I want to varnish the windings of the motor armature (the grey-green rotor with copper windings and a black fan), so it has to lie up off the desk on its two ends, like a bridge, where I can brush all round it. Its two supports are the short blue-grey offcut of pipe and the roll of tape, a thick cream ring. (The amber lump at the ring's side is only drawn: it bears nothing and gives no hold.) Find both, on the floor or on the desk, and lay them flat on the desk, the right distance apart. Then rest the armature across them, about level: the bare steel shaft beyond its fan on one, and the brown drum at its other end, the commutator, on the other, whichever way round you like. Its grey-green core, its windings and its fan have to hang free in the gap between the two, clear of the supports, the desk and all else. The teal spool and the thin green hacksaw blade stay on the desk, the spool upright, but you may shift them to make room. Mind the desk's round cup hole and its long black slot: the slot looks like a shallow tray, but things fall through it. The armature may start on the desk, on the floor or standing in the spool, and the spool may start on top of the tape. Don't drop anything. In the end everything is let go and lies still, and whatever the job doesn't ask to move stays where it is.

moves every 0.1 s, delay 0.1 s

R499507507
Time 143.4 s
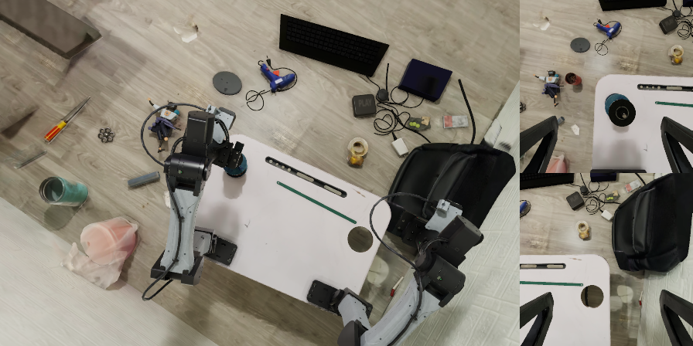C583 R604762251519588544591501459098 L478761305521588543592498460098

R499515514
R498533526499501502500
R496547534497503503500
R495560538495504504500
R496564539495506505500
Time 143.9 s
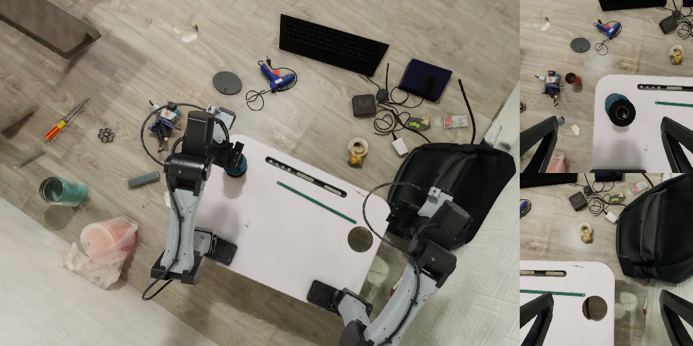C583 R603773261517588544592501461098 L478761305521588543592498460098

R497565537495507505500
R496565537495507505500
R496565536494507505500
R496565536494507505500
R496565536494507505500
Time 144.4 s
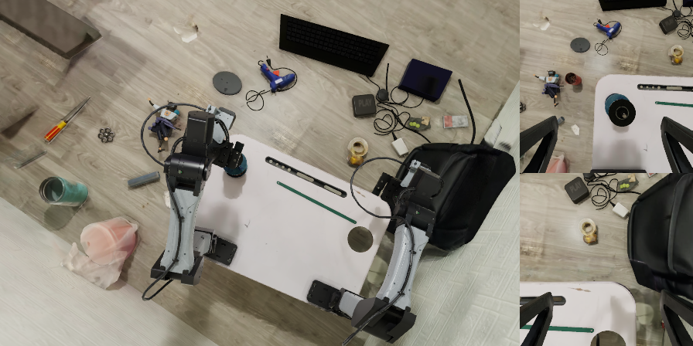C583 R602801278514592537590504458098 L478761305521588543592498460098

R495566536494507505500
R495566536494507505500
R496564539495507504500
R498558544497507503500
R499553549499506502500
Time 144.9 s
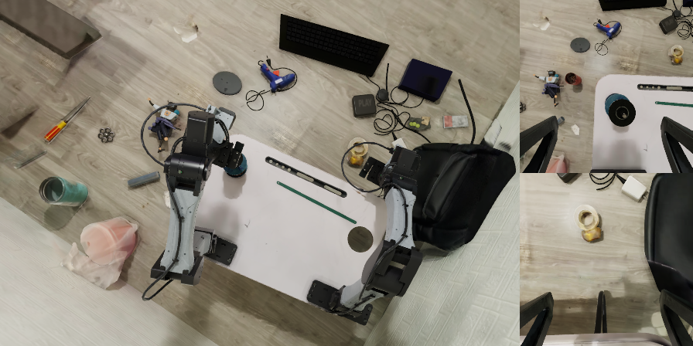C583 R600833292508597525588505452098 L478761305521588543592498460098

R500553550500506502500
R499556550500506502500
R499558548500506502500
R498558548500505502500
R498552545501504502500
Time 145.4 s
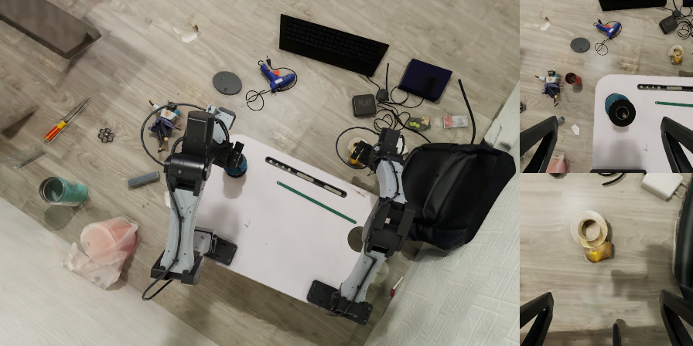C583 R599861308505598518585505448098 L478761305521588543592498460098

R498547540501504501500
R498534530501503501500
R498523523501503501500
R499509516502502500500
R500501513503502500500
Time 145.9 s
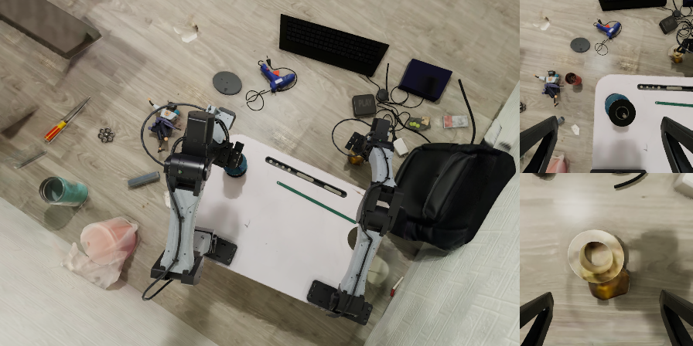C583 R599879318504599516584505446098 L478761305521588543592498460098

R499497511503502500500
R499497510503502500500
R499498509
R499498509
R499499508
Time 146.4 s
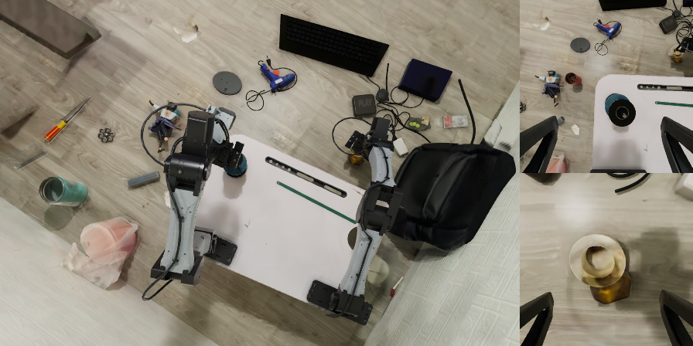C583 R599879320504598517583506445098 L478761305521588543592498460098

R499500504
R499501501
hold
hold
hold
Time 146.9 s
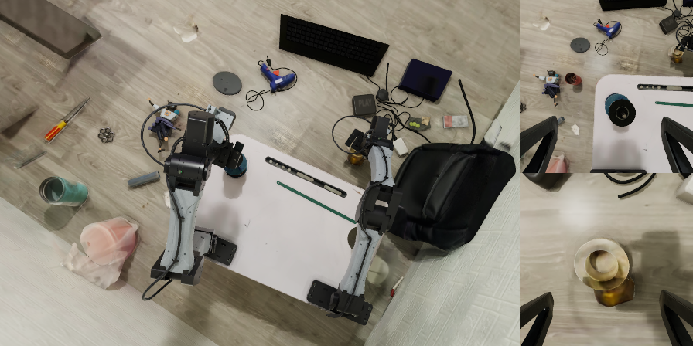C583 R599879321504598518582507444098 L478761305521588543592498460098

R499511503
R498521504
R497535504
R496543503
R498537504
R500528504
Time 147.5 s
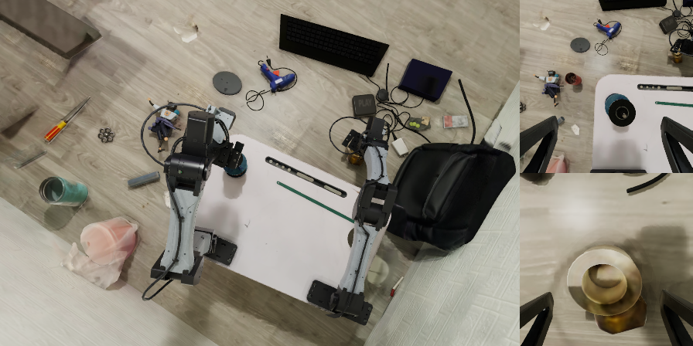C583 R598891323504598518583507444098 L478761305521588543592498460098

R502515506
R502508505
R501503502
hold
R500500497
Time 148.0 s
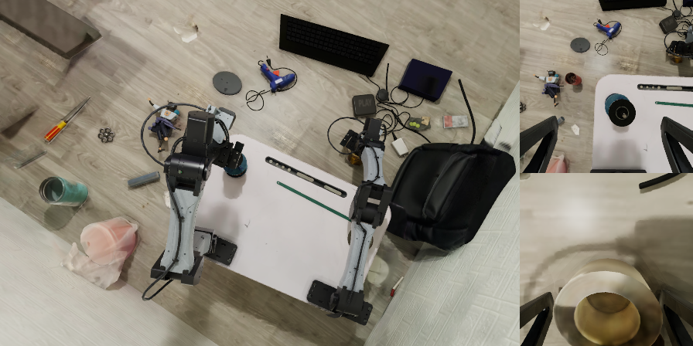C583 R599898325505598520583507444098 L478761305521588543592498460098

R500499497
R500499497
hold
hold
hold
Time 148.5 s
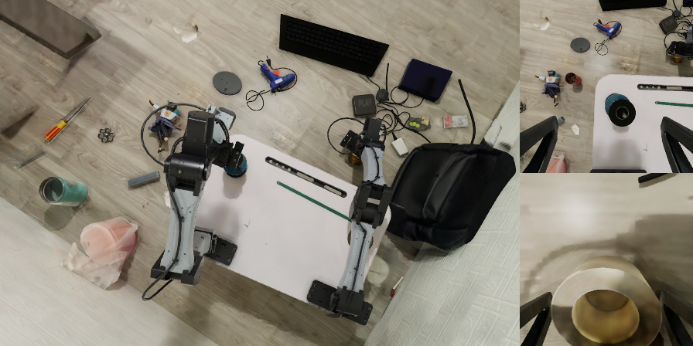C583 R598898324504598518583507444098 L478761305521588543592498460098

hold
hold
R501499501500500500460
R501499501500500500460
R501500501500500500460
R500501499500500500460
